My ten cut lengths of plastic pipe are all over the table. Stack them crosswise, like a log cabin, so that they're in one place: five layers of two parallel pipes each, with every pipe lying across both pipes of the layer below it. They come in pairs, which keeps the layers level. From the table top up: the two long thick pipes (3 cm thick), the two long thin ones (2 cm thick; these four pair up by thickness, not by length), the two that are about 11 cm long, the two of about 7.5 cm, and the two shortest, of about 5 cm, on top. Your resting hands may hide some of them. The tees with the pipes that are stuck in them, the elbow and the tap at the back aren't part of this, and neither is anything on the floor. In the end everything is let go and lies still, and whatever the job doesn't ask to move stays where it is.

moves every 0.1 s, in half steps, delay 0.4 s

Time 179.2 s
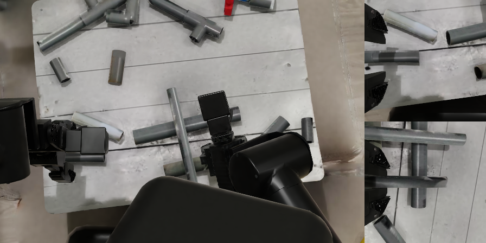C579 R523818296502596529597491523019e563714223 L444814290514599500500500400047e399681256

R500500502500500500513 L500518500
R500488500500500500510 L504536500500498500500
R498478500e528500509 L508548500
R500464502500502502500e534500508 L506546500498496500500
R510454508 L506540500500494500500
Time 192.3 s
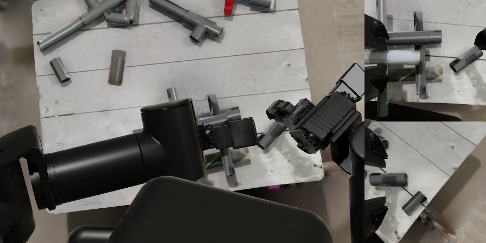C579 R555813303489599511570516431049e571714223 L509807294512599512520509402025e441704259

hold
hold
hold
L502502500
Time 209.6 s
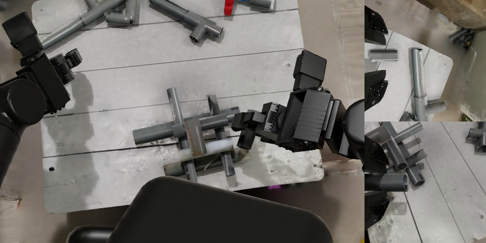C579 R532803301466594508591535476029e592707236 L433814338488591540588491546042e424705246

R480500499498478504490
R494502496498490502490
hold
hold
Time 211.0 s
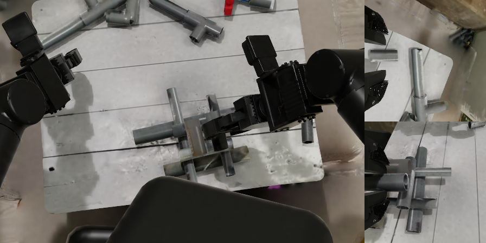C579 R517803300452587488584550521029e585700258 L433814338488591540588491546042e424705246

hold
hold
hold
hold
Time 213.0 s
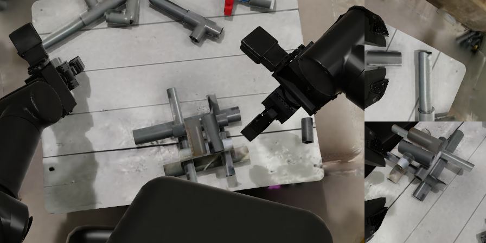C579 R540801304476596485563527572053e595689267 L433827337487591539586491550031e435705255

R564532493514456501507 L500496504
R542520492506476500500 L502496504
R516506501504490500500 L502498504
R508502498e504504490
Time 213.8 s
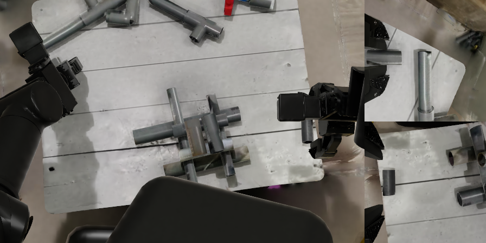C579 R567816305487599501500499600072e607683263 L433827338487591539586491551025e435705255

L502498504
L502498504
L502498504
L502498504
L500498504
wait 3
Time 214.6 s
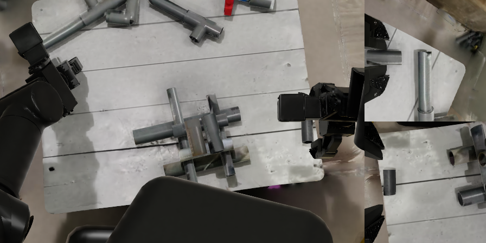C579 R567816305487599501501499600072e607684262 L433827338487591539586491551025e435705255

hold
L500488500
L500476500
L500452496500502500490
L500432492
L527422485502520500490
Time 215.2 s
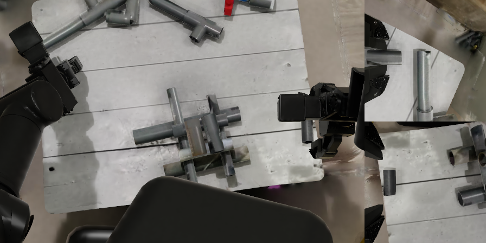C579 R567816305487599501501499600072e607684262 L433826338487591539586491551025e434705255

L551424472500538500490
L582428456498556500490
L600426450500570500490
L613440445500576500490
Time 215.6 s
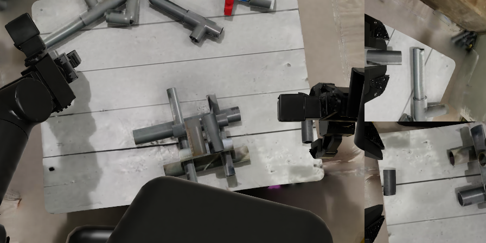C579 R567816305487599501501499600072e607684262 L435815338488591540587491548025e426705247

L611456443500576502490
L612476447500576502490
L612488451502576500490
L610496449502576502490
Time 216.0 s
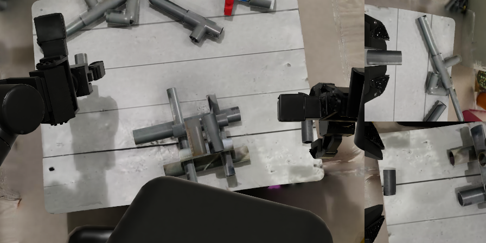C579 R567816305487599501501499600072e607684262 L452799330506591541599490508025e414702241

L608498447500576502490e524494547
L612498449500576502490
L614498451502576500490
L606498453502572500490
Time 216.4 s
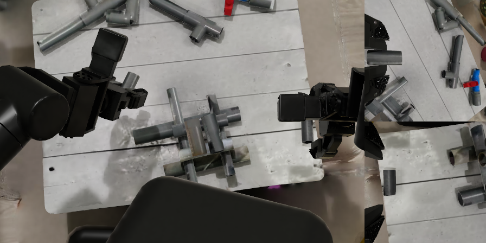C579 R567816305487599501501499600072e607684262 L476795320527591532588490454025e411698247

L594500458502566502490
L563500473502544502490
L535500486502526502490
L510504494500510502490
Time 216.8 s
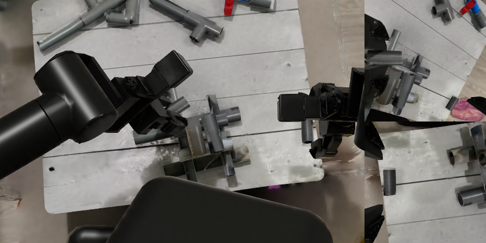C579 R567816305487599501501499600072e607684262 L502795307541591511546490412025e419696259

L504502498
hold
hold
hold
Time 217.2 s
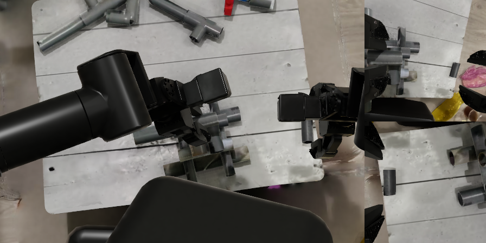C579 R567816305487599501501499600072e607684262 L511795304542591502525491404025e425694266

L498502498
L498506498
L496516500
L494526498
L496522494
L498514494
L500506496
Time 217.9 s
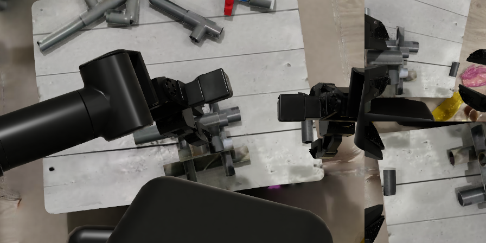C579 R567816305487599501501499600072e607684262 L511795304542591502525491404025e425694266

L500504496
L502502496
L502502496
L502502496
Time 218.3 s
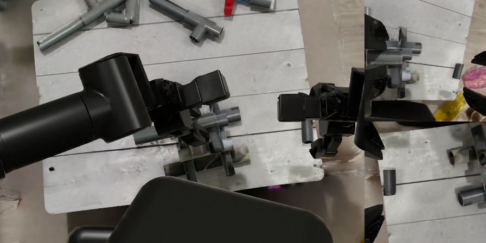C579 R567816305487599501501499600072e607684262 L510799304541591502525491404025e426695266

L500502496
L500502496
L500502496
L500502496
L500502496
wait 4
R500508502 L500500500500500500514
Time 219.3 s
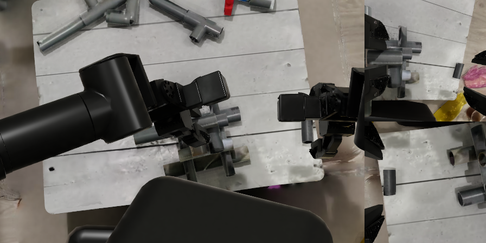C579 R567816305487599501501499600072e607684262 L510799304541591502525491404025e426695266

R500518502 L500500500500500500513
R502536502 L500488500500500500510
R504548502 L500476500
R506548500 L486452501502492496500
R506542502 L472432501504484492500
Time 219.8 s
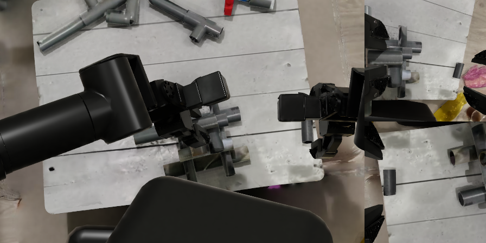C579 R567817305487599501501499600072e606684262 L510799304541591502525491404030e426695266

R506526504500498500500 L435430487509462484512
R506514504 L407432478513444479512
R506506502500500500473 L376456462517432477520
R500504498500500500473 L374468460521426475515
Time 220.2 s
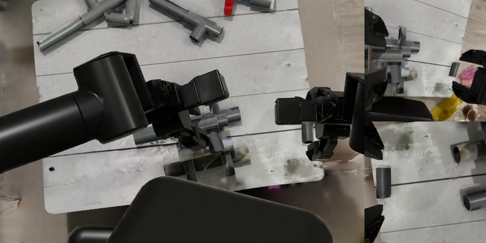C579 R567826304486599500500500600072e600689262 L509792303543590504528491404036e420694263

R498502500500500500477 L364492446521426479521e421446344
R498500500500500500489 L366504448525428483515e456458368
R498500502500500500494 L376510446523432489519
R498500502500500500494 L384514447520438493513
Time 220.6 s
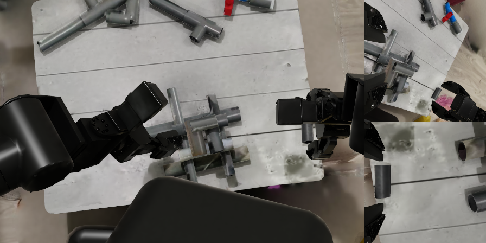C579 R568828305486599500500500600062e597691262 L490779301549579536564495423052e398689240

R498500502500500500494 L424510463516458497511
R498500502500500500504 L455510474508476498506
L480502493504490500500
L492502500
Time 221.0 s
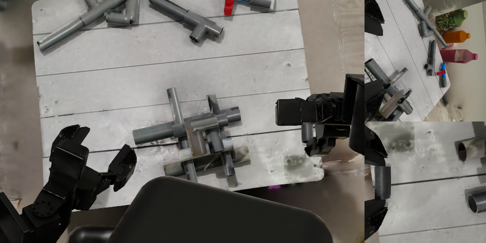C579 R568828305486599500500500600052e597692262 L464777294529563572594497465073e388682216

hold
hold
hold
hold
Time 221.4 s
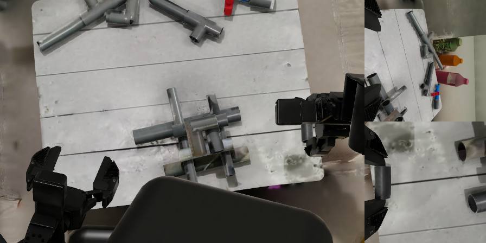C579 R568828305486599500500500600052e597692262 L456779290518558579598498480082e390683209

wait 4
R488482497500508500490
R474466493500518500490
R430428491502542502490
R395398485502562502490
R361382480502572504490
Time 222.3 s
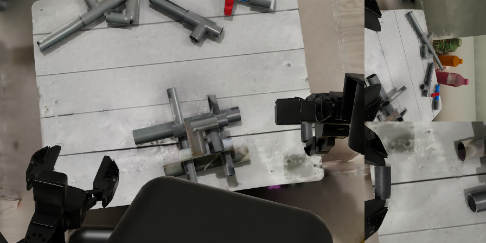C579 R568828305487599500501500600052e597691262 L456778290518558579598498480082e390683209

R355382477502580504490
R357400478502582506490
R361416478502588506490e373614394
R371454472498590504490e347606383
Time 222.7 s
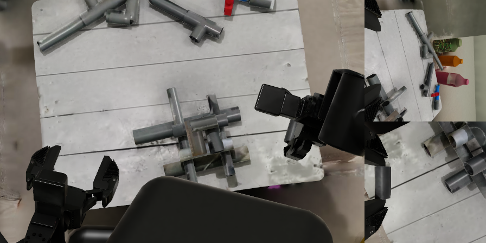C579 R555813302490599505538499593052e601690260 L456778290518558579598498480082e390683209

R373482464496596504490e341582385
R414506462492576502490e390548417
R449520466492548502490e444520455
R488516489498518500490
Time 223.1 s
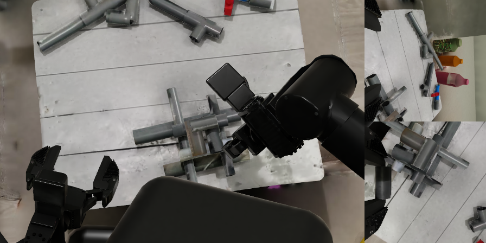C579 R529796299493599514578497562051e588703249 L456778290518558579598498480082e390683209

R500506498
hold
R504502502
R504502502
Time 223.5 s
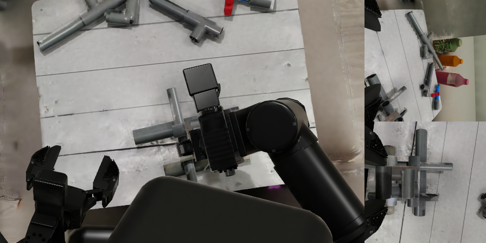C579 R513796294497599513597500525051e569712236 L456778290518558579598498480082e390683209

R504500500
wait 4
R502502502
R502504500
R502516498
R502524496e519494519
R502522496e523492521
R504514500
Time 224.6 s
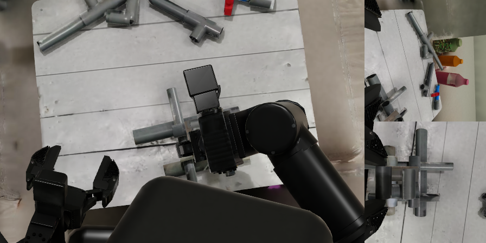C579 R513797294497599514597500524051e570712236 L456778290518558579598498480082e390683209

R498506498
hold
hold
hold
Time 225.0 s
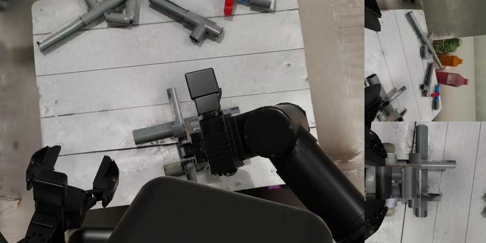C579 R514800293497599514597500524051e573712238 L456778290518558579598498480082e390683209

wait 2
R500500502500500500514
R500500502500500500513
R500500500500500500511
R500500500500500500505
hold
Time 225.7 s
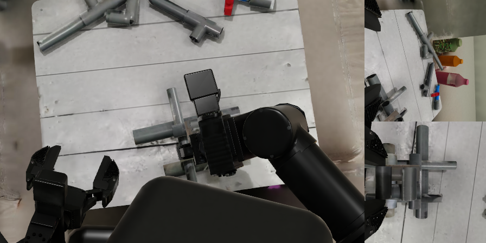C579 R513801293497599513597500524052e573712238 L456778290518558579598498480082e390683209

hold
hold
hold
R500488498
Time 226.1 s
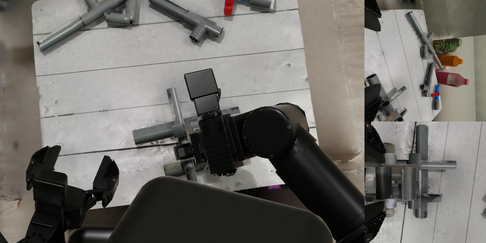C579 R513801293497599514597500524063e573712238 L456778290518558579598498480082e390683209

R500478498
R500452500
R504434500e522498499
R532428503518502505500e568494467
R564430503532504505500
R595446486544506510508
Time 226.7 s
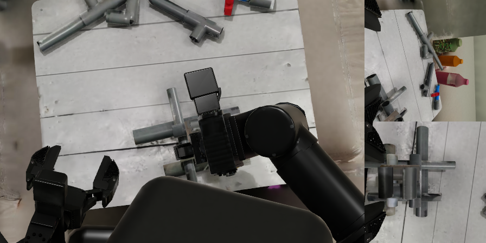C579 R514797293497599513597499524063e574712237 L456778290518558579598498480082e390683209

R615456489555506514508
R629474478555506513512
R623486474555506513508
R618498467550506510509
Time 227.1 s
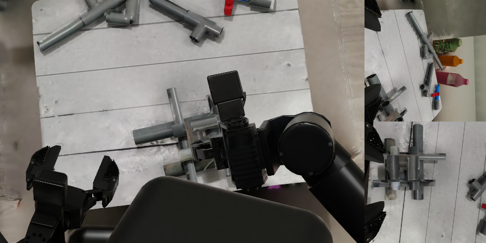C579 R524784294495596529598498521064e588708228 L456778290518558579598498480082e390683209

R616508465546506508506
R585514474528506503505e503470442
R557516479512506501500e492490464
R524502497508504502500
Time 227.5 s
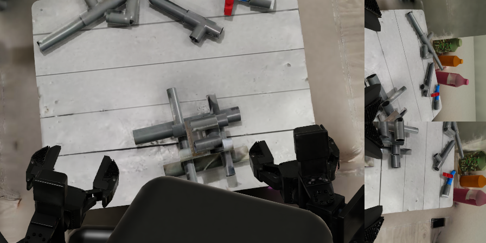C579 R550777295490573568599499516075e615692204 L456778290518558579598498480082e390683209

R510504496
hold
hold
hold
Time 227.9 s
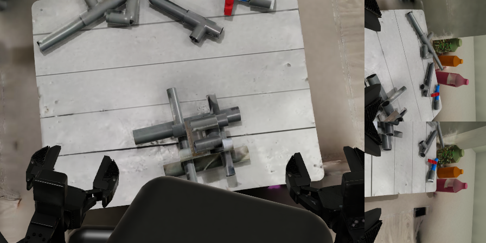C579 R565778291490557581599500512081e618685193 L456778290518558579598498480082e390683209

hold
hold
hold
hold
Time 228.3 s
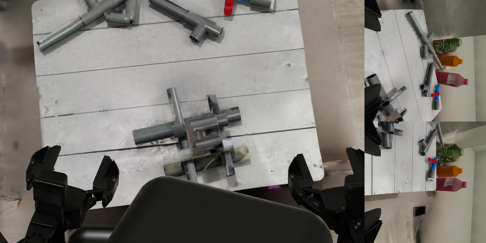C579 R565779291490557581599500512081e618685193 L456778290518558579598498480082e390683209

hold
hold
hold
hold
